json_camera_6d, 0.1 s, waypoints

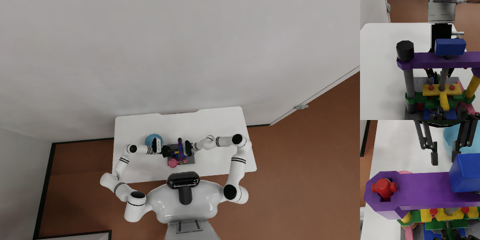R 42 252 1271, -42 37 83, -8 -93 37, 10. L -70 241 1217, 73 19 66, 8 93 -36, 25. Camera 1396, -1 -36 -93
{"right": {"position": [0.042, 0.252, 1.271], "rotation": [-0.904, -0.089, -0.417, -0.079, -0.926, 0.368], "gripper": 0.010}, "left": {"position": [-0.070, 0.241, 1.217], "rotation": [0.681, -0.319, -0.659, 0.082, 0.928, -0.364], "gripper": 0.025}}

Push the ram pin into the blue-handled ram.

{"right": {"position": [0.032, 0.253, 1.272], "rotation": [-0.904, -0.087, -0.419, -0.080, -0.927, 0.367], "gripper": 0.000}, "left": {"position": [-0.070, 0.241, 1.217], "rotation": [0.681, -0.319, -0.659, 0.082, 0.928, -0.364], "gripper": 0.027}}
